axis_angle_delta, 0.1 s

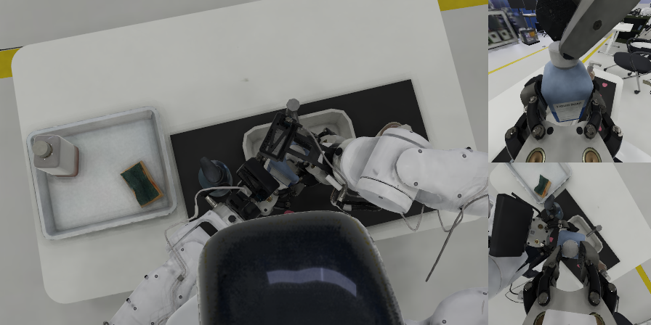R 315 -96 320, 31 45 -84, 82 -57 0, 32. L 316 -97 246, 58 -81 -8, -81 -58 0, 74. Camera 160 20 1348, 15 -2 -99, -16 -99 0

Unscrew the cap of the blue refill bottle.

right rotation: -0.22 0.58 0.79 0.1; gripper: 0.0
left gripper: 3.3
